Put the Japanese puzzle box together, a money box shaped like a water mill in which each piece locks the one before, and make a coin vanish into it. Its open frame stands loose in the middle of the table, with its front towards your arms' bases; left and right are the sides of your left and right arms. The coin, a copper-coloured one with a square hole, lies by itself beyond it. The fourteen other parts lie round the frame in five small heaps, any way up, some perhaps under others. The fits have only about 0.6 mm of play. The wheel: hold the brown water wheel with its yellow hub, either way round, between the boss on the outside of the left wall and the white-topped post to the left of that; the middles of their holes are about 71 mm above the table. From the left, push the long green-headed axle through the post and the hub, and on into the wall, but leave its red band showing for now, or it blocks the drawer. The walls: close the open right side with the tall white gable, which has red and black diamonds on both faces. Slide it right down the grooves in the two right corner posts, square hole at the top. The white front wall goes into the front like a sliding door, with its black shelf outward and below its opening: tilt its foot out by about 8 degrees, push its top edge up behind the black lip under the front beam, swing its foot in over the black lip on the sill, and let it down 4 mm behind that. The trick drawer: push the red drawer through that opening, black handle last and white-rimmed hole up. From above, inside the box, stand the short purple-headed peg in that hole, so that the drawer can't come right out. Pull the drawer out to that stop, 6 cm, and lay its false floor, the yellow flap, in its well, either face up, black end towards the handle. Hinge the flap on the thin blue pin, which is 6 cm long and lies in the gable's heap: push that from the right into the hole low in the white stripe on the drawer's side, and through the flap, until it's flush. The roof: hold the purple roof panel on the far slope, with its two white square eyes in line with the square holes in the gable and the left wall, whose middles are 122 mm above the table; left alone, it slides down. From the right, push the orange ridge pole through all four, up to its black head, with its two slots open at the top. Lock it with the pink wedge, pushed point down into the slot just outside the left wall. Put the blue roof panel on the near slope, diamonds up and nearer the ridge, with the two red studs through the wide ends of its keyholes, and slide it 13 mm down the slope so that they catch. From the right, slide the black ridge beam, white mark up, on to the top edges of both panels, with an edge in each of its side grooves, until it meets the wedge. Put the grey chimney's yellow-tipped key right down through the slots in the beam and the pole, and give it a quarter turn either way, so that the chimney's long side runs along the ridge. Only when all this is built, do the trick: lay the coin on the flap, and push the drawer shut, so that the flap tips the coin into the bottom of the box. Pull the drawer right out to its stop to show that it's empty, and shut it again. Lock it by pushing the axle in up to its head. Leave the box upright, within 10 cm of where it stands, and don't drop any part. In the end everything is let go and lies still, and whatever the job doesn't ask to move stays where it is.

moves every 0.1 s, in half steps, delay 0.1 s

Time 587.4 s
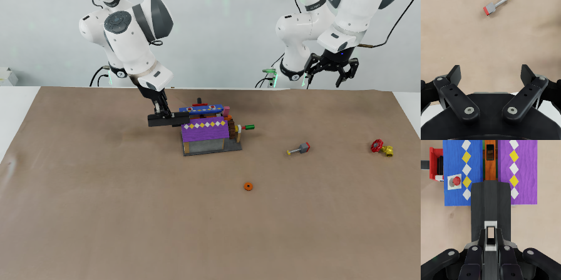C553 R467675407525597504514500401016e401575508 L594654424500600499401500517087e597579544

R520500502
R520500502
R518500500
R520500502
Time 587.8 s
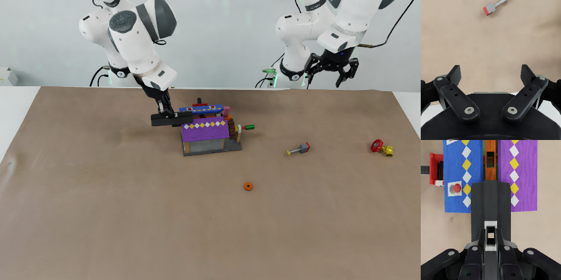C553 R470675407525597504514500401016e402575507 L594654424500600500401500517087e597579544

R520500502
R520500502
R520500502
R522500502
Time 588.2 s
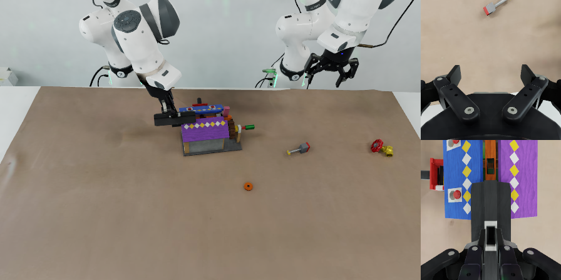C553 R472675408525597504514500401016e403575507 L594654424500600500401500517087e597579544

R520500502
R520500502
R520500502
R520500502
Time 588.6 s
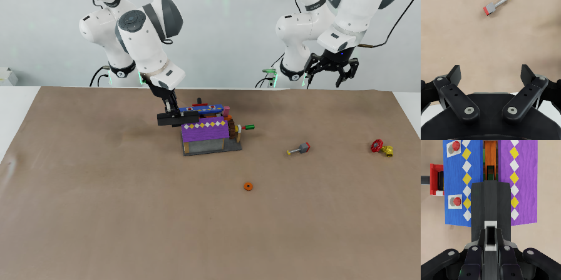C553 R475675408525597504514500401016e404575506 L594654424500600500401500517087e597579544

R520500502
R522500502
R520500502
R520500502
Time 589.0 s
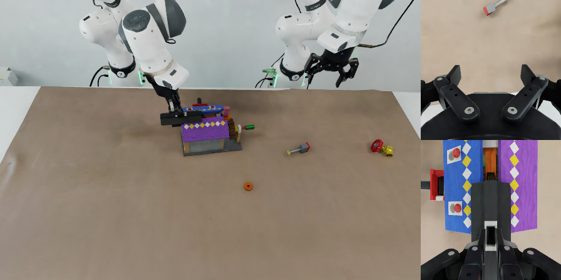C553 R478675408525597504514500401016e405575506 L594654424500600500401500517087e597579544

R522500502
R520500502
R520500502
R520500502
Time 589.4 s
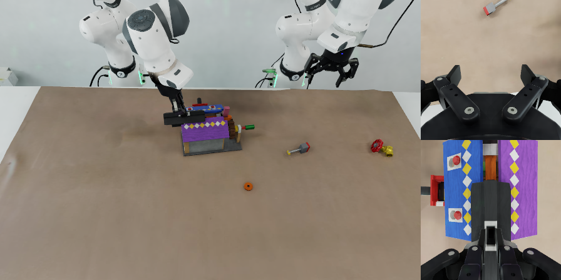C553 R480675409525597504514500401016e406575505 L594654424500600500401500517087e597579544

R520500502
R520500502
R522500502
R520500502
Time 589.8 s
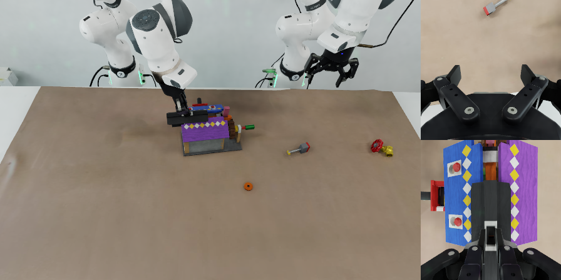C553 R483675409525597504514500401016e407575505 L594654424500600500401500517087e597579544

R520500502
R522500502
R520500502
R522500502
